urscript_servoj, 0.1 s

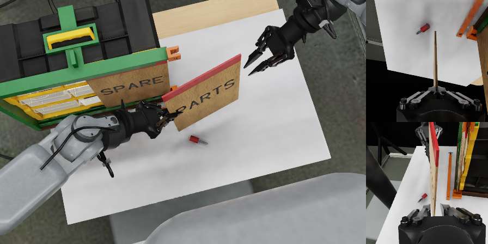R joints 7 22 -60 81 36 7 -76, 401 -241 259, -20 64 -74, 97 21 -9, 23. L joints 27 -42 44 -105 142 -20 -22, 353 -53 207, 13 -78 -61, 97 23 -10, 4. Camera 120 1 1197, 20 -5 -98, -25 -97 0
servoj([0.1235, 0.3921, -1.0482, 1.4086, 0.6359, 0.1242, -1.3307]) # right
rq_move(190) # right
servoj([0.4648, -0.7277, 0.7614, -1.8342, 2.4806, -0.3566, -0.3774]) # left
rq_move(243) # left

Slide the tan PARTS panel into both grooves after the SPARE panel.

servoj([0.1246, 0.3920, -1.0493, 1.4086, 0.6359, 0.1246, -1.3303]) # right
rq_move(187) # right
servoj([0.4406, -0.7469, 0.7674, -1.8283, 2.4976, -0.3780, -0.3859]) # left
rq_move(255) # left
